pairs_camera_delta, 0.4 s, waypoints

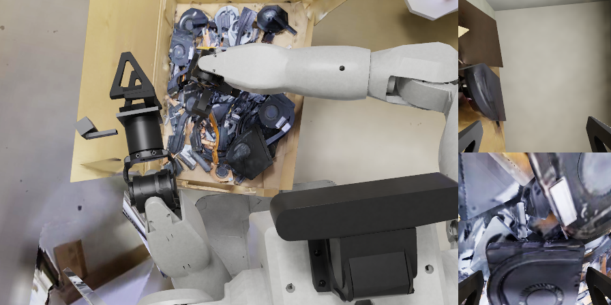R -27 -189 1189, 6 -5 100, -93 -38 4, 90. L -161 -140 782, -19 -97 12, 7 -14 -99, 89. Camera 1222, 0 -9 -100

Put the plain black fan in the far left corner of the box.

R: position x=+5 y=+6 z=-74 rotation rx=-4.3 ry=+2.2 rz=-2.1 grip=+1
